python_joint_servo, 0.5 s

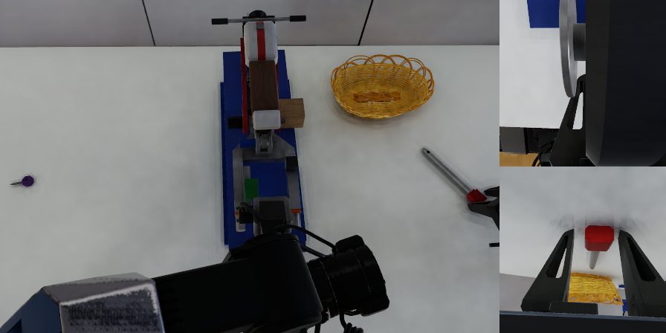R joints -16 107 -49 15 23 129, 320 -357 15, 38 29 -88, -61 79 0, 38. L joints -72 125 -108 67 20 -75, 173 -14 82, 35 1 -94, 7 -100 1, 22. Camera 37 12 684, 45 1 -89, 2 -100 0
right.servo_j([-0.287, 1.865, -0.860, 0.261, 0.409, 2.259])
right.gripper.move(0.038)
left.servo_j([-1.256, 2.174, -1.882, 1.178, 0.356, -1.310])
left.gripper.move(0.022)

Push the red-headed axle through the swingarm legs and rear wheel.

right.gripper.move(0.015)
left.servo_j([-1.258, 2.186, -1.893, 1.185, 0.363, -1.313])
left.gripper.move(0.000)
